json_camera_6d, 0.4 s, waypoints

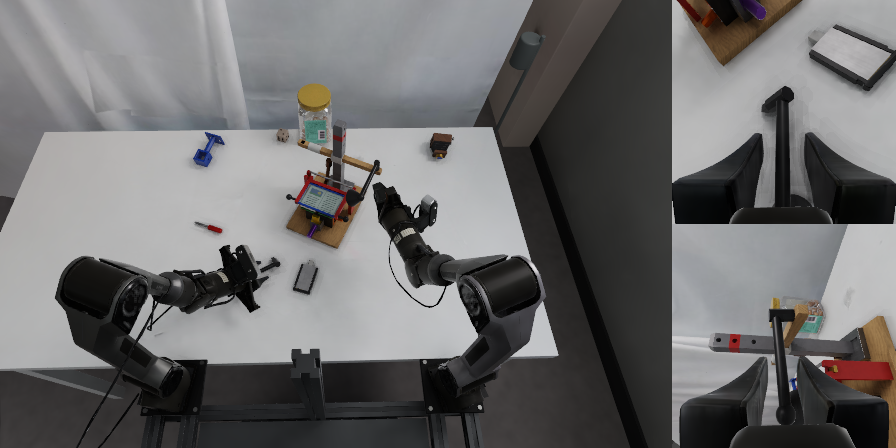R 100 -75 938, -34 -75 57, 14 56 82, 23. L -188 118 996, 46 -8 88, 47 87 -16, 34. Camera 951, 1 -50 -87
{"right": {"position": [0.100, -0.075, 0.938], "rotation": [0.930, -0.356, 0.091, 0.135, 0.561, 0.817], "gripper": 0.023}, "left": {"position": [-0.188, 0.118, 0.996], "rotation": [0.751, -0.493, -0.439, 0.472, 0.866, -0.165], "gripper": 0.034}}

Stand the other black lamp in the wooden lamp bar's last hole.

{"right": {"position": [0.100, -0.076, 0.932], "rotation": [0.929, -0.356, 0.099, 0.127, 0.559, 0.820], "gripper": 0.024}, "left": {"position": [-0.188, 0.117, 0.995], "rotation": [0.748, -0.493, -0.444, 0.472, 0.866, -0.167], "gripper": 0.035}}
